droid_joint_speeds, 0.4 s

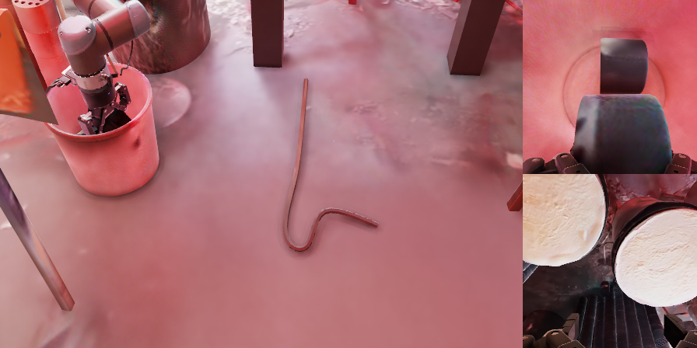R joints 44 -126 111 -95 -71 -41, 373 -379 1159, 46 -1 -89, 3 100 0, 87. L joints 224 12 63 -162 -92 -106, -507 647 174, 7 -2 -100, 87 -49 7, 75. Camera -1491 173 1205, 64 7 -76, 9 -100 -2

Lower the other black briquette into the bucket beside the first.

[0.00, 0.00, 0.00, 0.00, 0.00, 0.00, 0.00, 0.01, 0.28, -0.33, 0.01, -0.01, 0.01, 0.60]
